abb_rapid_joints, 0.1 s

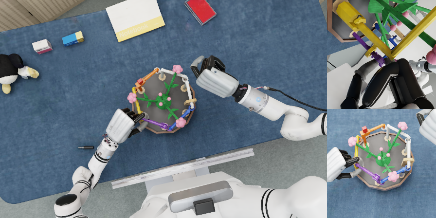R joints 28 -69 20 -109 -105 55 273, 413 -142 296, 76 -6 -64, 23 96 18, 21, tips -20 102 114, -37 122 138, -30 83 79, -44 83 63, -60 81 54. L joints -19 -118 -11 -30 129 99 -25, 285 84 150, -18 -93 -32, 62 -36 70, 8, tips 15 101 114, 41 112 136, 32 81 77, 43 81 61, 56 86 48. Camera 225 42 1008, 10 -2 -99, -24 -97 0
T_ROB_R: MoveAbsJ [27.5,-68.7,19.8,-109.3,-105.0,54.8,272.5], vmax, fine, tool0;
T_ROB_R: g_MoveTo 21.2;
T_ROB_R: Set_thumb [-20.1,102.2,113.9];
T_ROB_R: Set_index [-37.2,121.9,137.6];
T_ROB_R: Set_middle [-30.5,82.7,79.1];
T_ROB_R: Set_ring [-44.2,83.4,63.2];
T_ROB_R: Set_little [-60.2,81.0,54.0];
T_ROB_L: MoveAbsJ [-19.5,-118.2,-10.7,-30.3,129.2,99.3,-25.0], vmax, fine, tool0;
T_ROB_L: g_MoveTo 8.5;
T_ROB_L: Set_thumb [14.6,100.9,113.9];
T_ROB_L: Set_index [41.5,111.6,136.1];
T_ROB_L: Set_middle [31.6,80.5,76.7];
T_ROB_L: Set_ring [42.8,80.7,61.3];
T_ROB_L: Set_little [56.0,86.0,48.4];

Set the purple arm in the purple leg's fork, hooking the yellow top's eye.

T_ROB_R: g_MoveTo 27.9;
T_ROB_R: Set_thumb [-19.9,102.6,113.2];
T_ROB_R: Set_index [-37.2,121.8,137.6];
T_ROB_L: MoveAbsJ [-20.3,-123.5,-11.6,-19.6,127.8,103.3,-32.3], vmax, fine, tool0;
T_ROB_L: g_MoveTo 0.0;
T_ROB_L: Set_thumb [14.7,100.8,114.2];
T_ROB_L: Set_index [41.4,111.4,136.0];
